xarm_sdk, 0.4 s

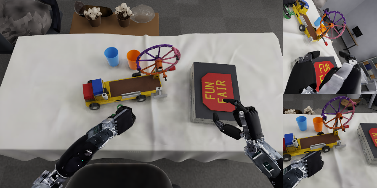R 321 -281 201, 77 61 -21, 51 -38 77, 47, tips 28 6 146, 17 75 142, 2 26 75, -14 30 76, -32 34 79. L 356 55 31, 62 8 -78, 16 -99 3, 69, tips -16 2 143, -7 93 137, 6 33 70, 22 35 69, 39 39 69. Camera 112 -23 772, 42 0 -91, -1 -100 0
right.set_servo_cartesian([321.1, -281.0, 201.2, 105.5, -37.1, 118.8])
right.set_gripper_position(406)
right.move_thumb(28.4, 5.8, 145.7)
right.move_index(17.0, 74.6, 142.5)
right.move_middle(1.8, 26.4, 74.8)
right.move_ring(-14.4, 29.6, 76.1)
right.move_little(-31.7, 33.7, 78.9)
left.set_servo_cartesian([355.7, 55.2, 31.4, 178.1, -38.4, 10.4])
left.set_gripper_position(557)
left.move_thumb(-16.1, 2.3, 142.6)
left.move_index(-6.5, 92.9, 137.4)
left.move_middle(5.7, 33.1, 69.6)
left.move_ring(22.1, 34.6, 68.6)
left.move_little(38.7, 38.7, 69.4)

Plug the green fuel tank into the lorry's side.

right.set_servo_cartesian([321.1, -281.0, 201.3, 105.4, -37.1, 118.8])
right.set_gripper_position(425)
right.move_thumb(28.4, 6.1, 145.7)
right.move_index(16.9, 73.9, 142.4)
right.move_middle(1.8, 26.4, 74.7)
left.set_servo_cartesian([362.3, 58.0, 28.5, 178.4, -34.9, 10.2])
left.set_gripper_position(187)
left.move_thumb(-16.1, 2.1, 142.6)
